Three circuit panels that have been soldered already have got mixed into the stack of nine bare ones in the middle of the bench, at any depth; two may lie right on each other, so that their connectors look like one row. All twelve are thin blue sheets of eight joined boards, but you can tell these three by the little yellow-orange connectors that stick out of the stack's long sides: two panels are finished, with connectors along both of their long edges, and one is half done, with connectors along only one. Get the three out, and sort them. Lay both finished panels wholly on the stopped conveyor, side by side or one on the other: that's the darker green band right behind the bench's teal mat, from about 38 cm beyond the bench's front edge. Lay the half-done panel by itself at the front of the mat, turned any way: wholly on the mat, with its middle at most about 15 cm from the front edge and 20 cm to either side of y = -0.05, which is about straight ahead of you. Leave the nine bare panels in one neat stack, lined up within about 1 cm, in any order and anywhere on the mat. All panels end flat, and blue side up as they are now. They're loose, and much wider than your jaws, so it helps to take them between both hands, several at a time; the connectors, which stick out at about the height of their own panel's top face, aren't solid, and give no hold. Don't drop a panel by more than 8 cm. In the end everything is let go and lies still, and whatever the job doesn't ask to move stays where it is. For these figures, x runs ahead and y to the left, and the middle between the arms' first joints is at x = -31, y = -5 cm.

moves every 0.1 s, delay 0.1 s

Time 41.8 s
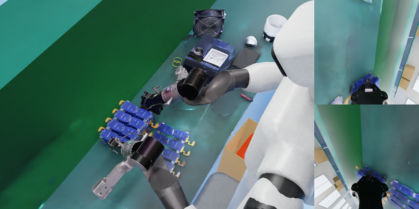C555 R484754426437575518565564459000e602714431 L461755385452575545432436535000e530719287

R496495486498496501500 L509495509502503499500
R496495486498496501500 L508495510502503499500
R496495486498497501500 L508495510502503499500
R496496486498497501500 L508495509502503499500
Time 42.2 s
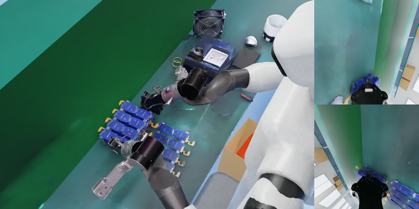C555 R484754426436575518565564459000e602714432 L461754385453576545431436535000e530719288

R496496486498497501500 L509496509502503499500
R497496486498497501500 L509496509502503499500
R488495492498497501500 L501496516502503499500
R480494499498497501500 L493495523502503499500
R472493505498498502500 L485494530503503499500
R468494508498498502500 L482495533503503499500
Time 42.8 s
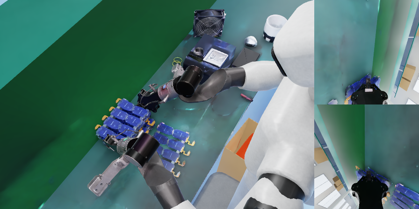C555 R479754430437575518565564459000e598713432 L455755390453576545432436536000e526719293

R470493505498497502500 L484495531502503499500
R470492506498497502500 L484494532502503500500
R468493507498498502500 L482494534503503500500
R469492505e474495492 L485493532503503499500
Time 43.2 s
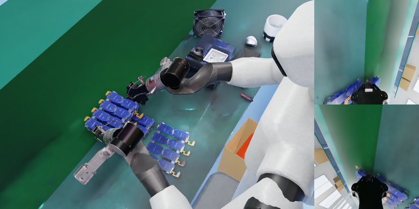C555 R468754439437575518565564459000e589710432 L445755398453575546432436536000e519717303

R468493505499498502500e473494491 L485494532502503499500
R466495506498498502500 L482496534502503499500
R468494505498497502500 L485496534503503499500
R468498504498497502500 L486500533503503499500
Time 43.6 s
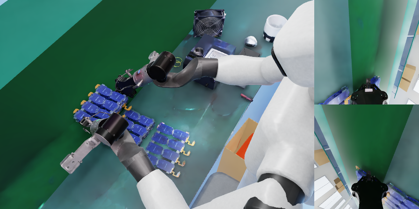C555 R459755446437575519564564459000e581707430 L436755405453576546432436536000e514713311

R466502504498498502500 L484504534503503499500
R474500498498498502500 L492502528503503499500
R480496493498497502500 L498498523503503499500
R480497492498497502500 L499499522503503499500
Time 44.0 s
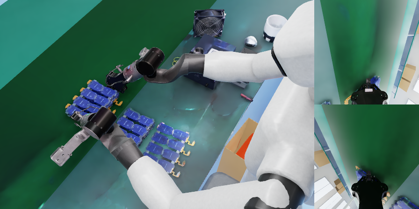C555 R452758452437575519564564458000e572703429 L428758412453575546433436537000e509709320

R483497489498497503500 L502498519503503499500
R488497485498497503500 L507498516503503499500
R492498486498497502500 L508500511502502499500
R494499489498498501500 L506500508e496497499
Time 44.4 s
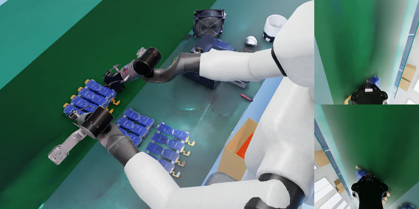C555 R449760454437575519564565458000e569701428 L425760414453575546433436537000e508707322

R497499495499499501500 L502500504501500499500e494497497
R498498498500500501500 L498499499
R499498501 L496499496500499501500
R499498501 L497499496
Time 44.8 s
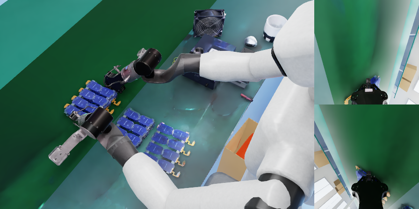C555 R450761454437575519564564458000e569701429 L426761414454575547432436536000e507706322

R501495504500501500500 L495497496500500500500
R503493507 L492494495500501500500
R501494504 L494494497
R499498502 L497497500
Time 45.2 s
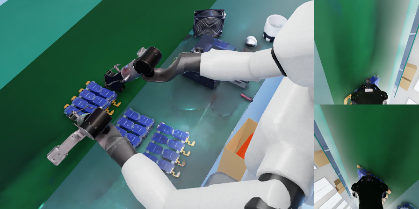C555 R450759454437575519564564458000e569701429 L425760413455575547433436537000e506706321

R498500499 L499499502
R497499498 L500499503
R498499498 L500499502
R498499499 Le496498498
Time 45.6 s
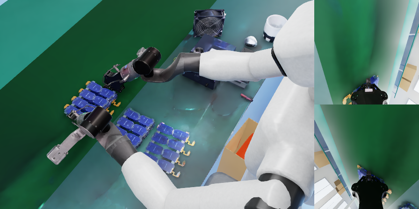C555 R449759454437576520564564457000e569701429 L425760414454576547433436537000e506705322

R498499499 Le496498497
R499499498
R499498498
R499498498
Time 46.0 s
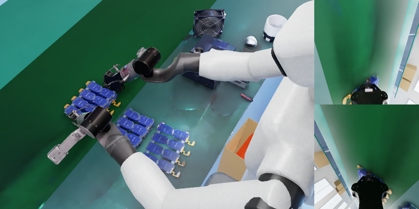C555 R449759454438576520564564457000e569701428 L425760414454576546433436537000e505705321

R499498498
R498498499
R501499502 L498498497
R503499505 L496498494
R504500507 L494498493
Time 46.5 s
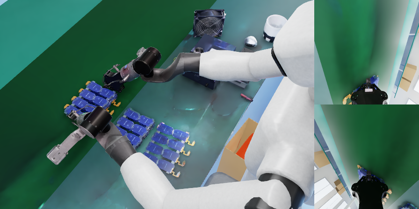C555 R449759454437575519564564458000e569701429 L425760414454575547433436537000e505705321

R504501507 L495499494
R504502506 L496500495
R502502504 L497500497
R501502502 L498500499
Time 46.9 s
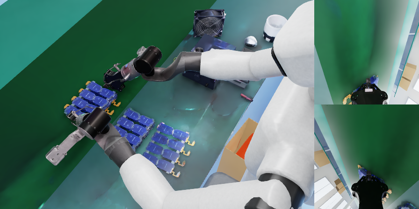C555 R450759455437575519564565458000e570701429 L425759413454575548433436537000e505705320

R500501500 L499499501
R498500498 L500499502
R498500498 L500499502
R498500499 L500499502
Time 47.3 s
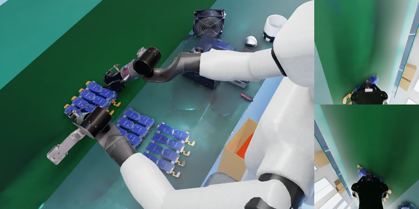C555 R449759454437575519564564457000e569701429 L425760414454575547433436537000e505705321

hold
hold
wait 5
R501500502 L498499498
R503500505 L496499495
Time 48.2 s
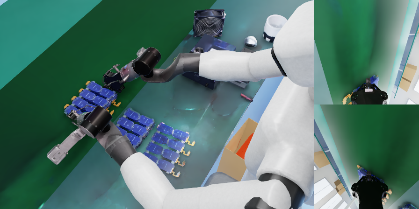C555 R449760454437575520564564457000e569701428 L425760414454576547433436537000e505705321

R505500508 L494499493
R504501507 L495500494
R504502506 L495500495
R503502504 L497500497
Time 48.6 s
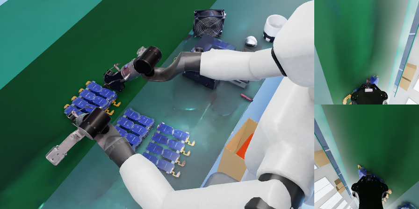C555 R449759455436575519564565458000e569701429 L425760413455575547433436537000e505705320

R501502502 L498499499
R500502500 L499499501
R499501499 L500499502
R498501499 L500499503
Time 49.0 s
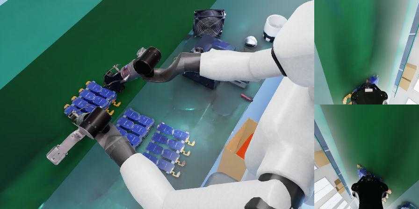C555 R449759454437575519564564458000e569701429 L425760414454575547433436537000e505705320

L500499502
L500499502
L500499502
L500499502
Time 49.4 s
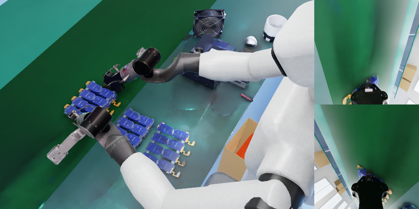C555 R449760454437575520564564457000e569701428 L425760414454576547433436537000e505705321

L501498502
L501498502
L500498502
L500498501
R498499494499500501500 L503497505501502500500
R496498490499499501500 L506496508
R494497487499497501500 L508495510502502499500
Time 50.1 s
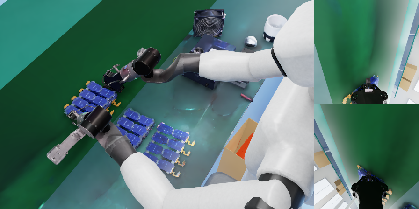C555 R449760454437575520563564457000e569701428 L425760414454576547433436537000e505705321

R493496484498497502500 L510495513503503499500
R493493485498497502500 L509492513503503499500
R493491486498497502500 L509489513503503500500
R493482486498497502500 L509481513503503500500
R493474486499497502500 L509474513502503499500
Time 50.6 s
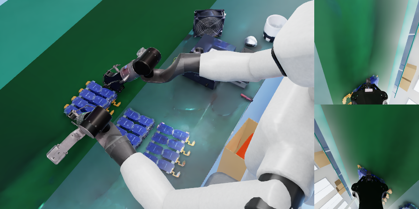C555 R449758454437575520564564457000e569701429 L425758414454576547433436537000e505705321

R492479487499497502500 L508479513502503500500
R491488487499497502500 L507487513503503500500
R493494486498497502500 L509494512503503499500
R493494486498497502500 L509494512503503499500
